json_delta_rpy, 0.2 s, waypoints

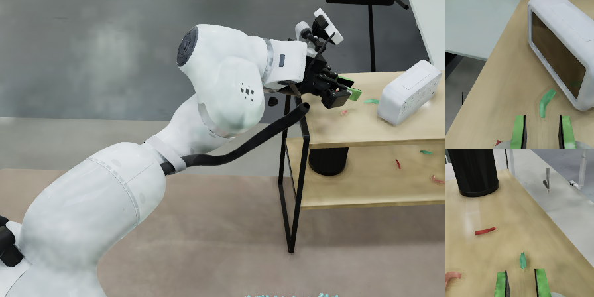R 694 -475 194, 20 95 -25, 98 -20 0, 24. L 648 -209 386, 29 -84 -47, -94 -33 1, 29. Camera -196 -6 1075, 70 3 -71, 4 -100 0

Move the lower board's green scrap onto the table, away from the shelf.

{"right": {"position": {"x": 3.0, "y": 9.6, "z": -2.7}, "rotation": {"roll": 1.9, "pitch": -0.4, "yaw": -0.1}}, "left": {"position": {"x": 1.6, "y": -6.6, "z": -1.2}, "rotation": {"roll": -0.3, "pitch": -0.2, "yaw": 0.7}}}
